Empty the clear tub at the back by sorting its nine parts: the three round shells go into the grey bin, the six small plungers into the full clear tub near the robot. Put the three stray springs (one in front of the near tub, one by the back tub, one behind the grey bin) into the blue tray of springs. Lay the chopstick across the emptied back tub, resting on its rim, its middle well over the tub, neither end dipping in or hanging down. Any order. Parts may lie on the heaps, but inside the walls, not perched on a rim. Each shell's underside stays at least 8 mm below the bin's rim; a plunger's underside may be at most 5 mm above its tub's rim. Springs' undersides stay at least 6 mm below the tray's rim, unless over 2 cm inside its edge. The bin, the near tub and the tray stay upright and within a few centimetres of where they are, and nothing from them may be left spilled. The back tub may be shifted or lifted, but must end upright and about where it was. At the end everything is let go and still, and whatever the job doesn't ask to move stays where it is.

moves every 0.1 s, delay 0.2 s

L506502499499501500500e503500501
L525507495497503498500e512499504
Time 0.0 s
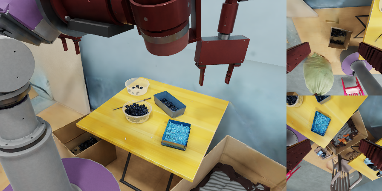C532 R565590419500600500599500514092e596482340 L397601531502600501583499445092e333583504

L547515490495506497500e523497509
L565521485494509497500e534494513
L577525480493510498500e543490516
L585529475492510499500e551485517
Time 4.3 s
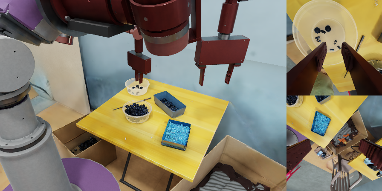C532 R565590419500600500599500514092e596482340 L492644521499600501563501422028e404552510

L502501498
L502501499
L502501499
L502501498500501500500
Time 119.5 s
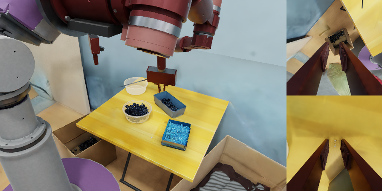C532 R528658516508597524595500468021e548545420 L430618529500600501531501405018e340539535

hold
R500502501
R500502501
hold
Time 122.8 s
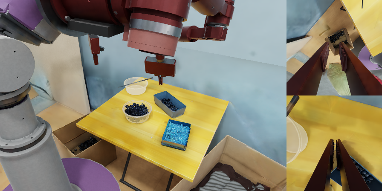C532 R525636512509596525595499469004e558536417 L430618529500600501531501405018e340539535

hold
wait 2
R502501496500499500497e504499498
R508503484499496499497e513497491
R516507468497493498497e523495483
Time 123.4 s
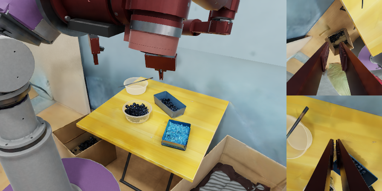C532 R526634512509596525595499469004e562532416 L430618529500600501531501405018e340539535

R522511450495491497497e533491474
R523514434494490498497e538489467
R523516419492489499497e541486460
R520516408490489500497e539485456
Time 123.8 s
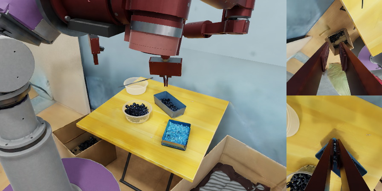C532 R533639492509598520598495482004e573529406 L430618529500600501531501405018e340539535

R514513403490489502497e536484454
R506509406490491504497e530485456
R503505417491493504497e523487461
R499502433493495503497e517490469
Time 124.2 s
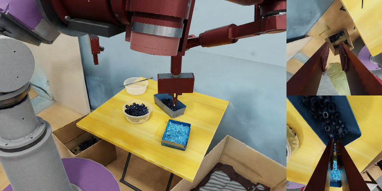C532 R538644452504600507600496499004e587524389 L430618529500600501531501405018e340539535

R499500461496498502497e509494482
R500500485e503497493
R500500498
hold
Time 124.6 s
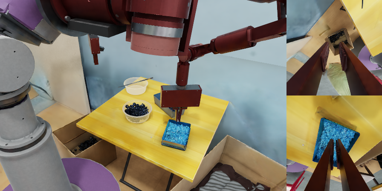C532 R538645433500600500600500504004e593520379 L430618529500600501531501405018e340539535

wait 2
R500506498
R499511496
R498513494
R499513495
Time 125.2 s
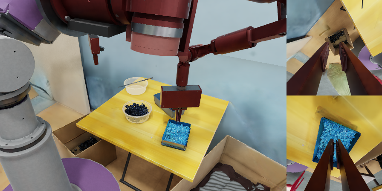C532 R538647432500600500600500504004e593521379 L430618529500600501531501405018e340539535

R499514495
R498513495
R499508497
R500504499
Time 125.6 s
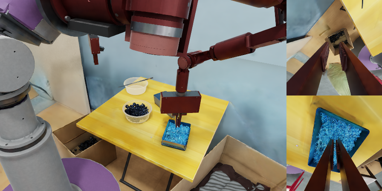C532 R537652430500600500600500504004e592524379 L430618529500600501531501405018e340539535

R500504500
R500503500500500500514
R500501500500500500514
R500500500500500500505
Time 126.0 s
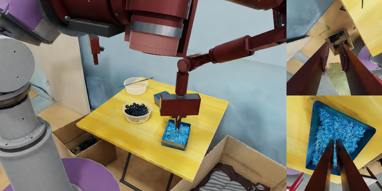C532 R537654430500600500600500504011e592525379 L430618529500600501531501405018e340539535

hold
hold
hold
R500478500
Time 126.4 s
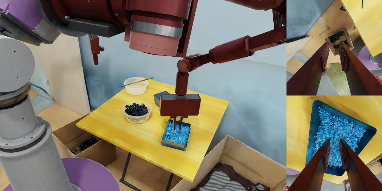C532 R537654430500600500600500504017e593524379 L430618529500600501531501405018e340539535

R500456500
R501470502
R501492501
hold
hold
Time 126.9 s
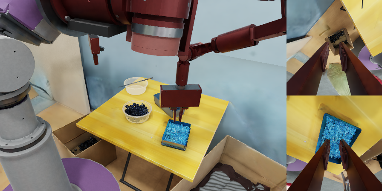C532 R537643430500600500600500504017e594519378 L430618529500600501531501405018e340539535

R502501506e499501503
R510502521501503499500e496503508
R519503539502507498500e494505514
R525504555504509497500e490507519
R531503566505511497500e488509523
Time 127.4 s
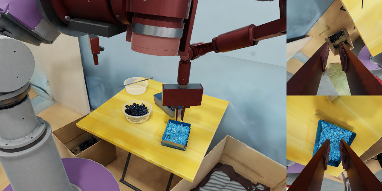C532 R542644439502600502600498498017e592520381 L430618529500600501531501405018e340539535

R533501571505513498500e485510526
R533498570505514499500e483510526
R533496567504515500500e482511527
R530496560504514501500e481511525
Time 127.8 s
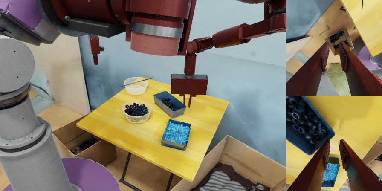C532 R557644468507599508598495479017e586524391 L430618529500600501531501405018e340539535

R526496551504513501500e483509522
R521496539503511501500e485507518
R515497528502509501500e488505513
R508499514501505501500e493503507
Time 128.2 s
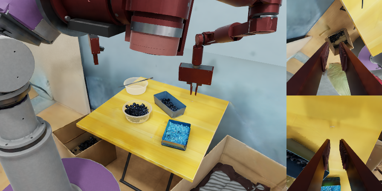C532 R569642490507599513592498460017e580527399 L430618529500600501531501405018e340539535

R502500505e498501502
hold
hold
hold
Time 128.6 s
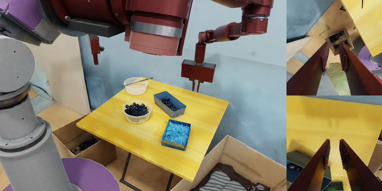C532 R571642494507599513590499456017e577529402 L430618529500600501531501405018e340539535

hold
Re500500499
R499501501500497500500e500501499
R499503502500494501500e500503499
R499504502500491501500e499504499
R498505501500489501500e499505499
R498506502500487501500e499507499
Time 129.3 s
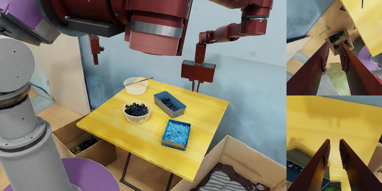C532 R571643494505599513594500465017e577530402 L430618529500600501531501405018e340539535

R498508502500485501500e498508499
R498509502501484501500e498508499
R498509502501483501500e498509499
R498509502501482501500e497510499
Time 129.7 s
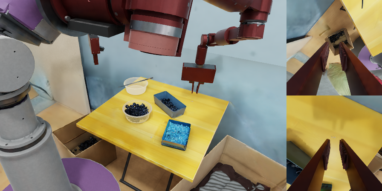C532 R569646495500599514599501487017e576533402 L430618529500600501531501405018e340539535

R498510502501482501500e497510499
R498511501502482501500e497510499
R498510501502482501500e498510498
R499510501502482501500e497510499
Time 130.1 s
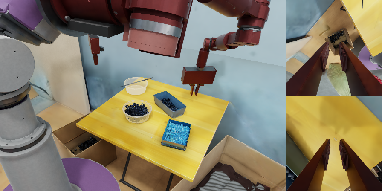C532 R568650496495599515599503516017e575537402 L430618529500600501531501405018e340539535

R499510501503483501500e497509498
R499509500503484500500e498509498
R500509500502486500500e497508499
R500508500502488500500e497507499
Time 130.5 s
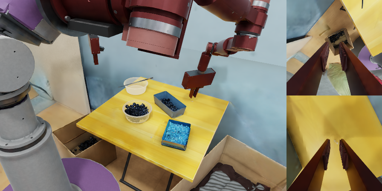C532 R568654496489598517590502543017e574541401 L430618529500600501531501405018e340539535

R499507500502489500500e499506498
R500506499502491500500e499505498
R500504499502494500500e500503498
R500502500501497500500e500502499
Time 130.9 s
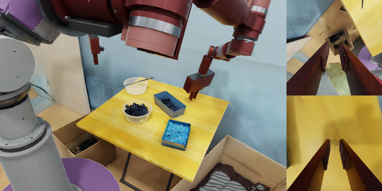C532 R568657496487597518582501557017e573543401 L430618529500600501531501405018e340539535

Re499501501
hold
hold
hold
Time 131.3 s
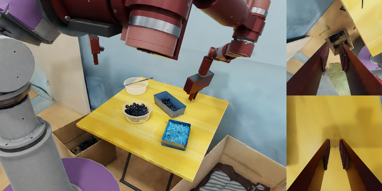C532 R568658496486597519580500559017e573544401 L430618529500600501531501405018e340539535

hold
R500501500500497500510
R501502500501494499510
R501502500501493498500
R500503500501493499500
R500502501501494499500
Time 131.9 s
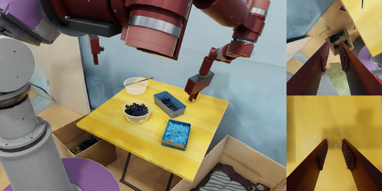C532 R568658496486597519576499565026e573544401 L430618529500600501531501405018e340539535

R500502500500497499500
R499502500
R499502501
R500502501
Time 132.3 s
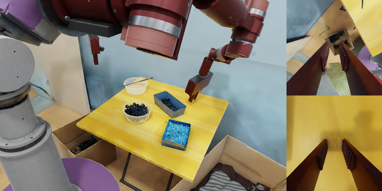C532 R568659496486597518572497569026e572545401 L430618529500600501531501405018e340539535

R500502500
hold
R499501500
R499502501
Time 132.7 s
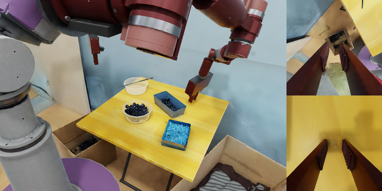C532 R568660496486597518572498569026e571545402 L430618529500600501531501405018e340539535

R500502501
R500502500
R499502500
hold
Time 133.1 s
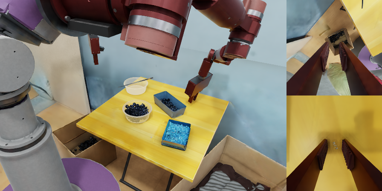C532 R568661496486597518572498569026e571546402 L430618529500600501531501405018e340539535

R500501501
R500502501
R500500500
R500500500
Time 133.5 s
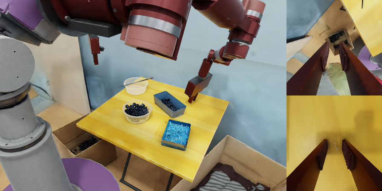C532 R568661497486597518572498569027e570546402 L430618529500600501531501405018e340539535

R500500500
hold
hold
hold
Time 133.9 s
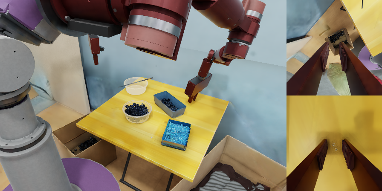C532 R568661497486597518572497569027e570546402 L430618529500600501531501405018e340539535

R500500500500500500473
R500499500500500500473
R500499500500500500494
hold
hold
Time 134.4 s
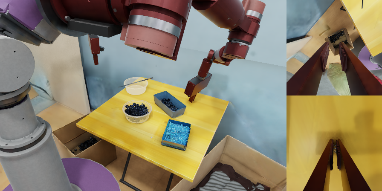C532 R567661497486597518572498570004e571546402 L430618529500600501531501405018e340539535

hold
R501493498
R503486497
R507467494
R507451491
R508445493
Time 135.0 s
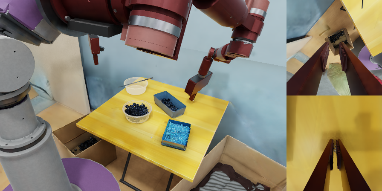C532 R568654496486597518572497570004e575541399 L430618529500600501531501405018e340539535

R504445496
R502467499
R501492501
hold
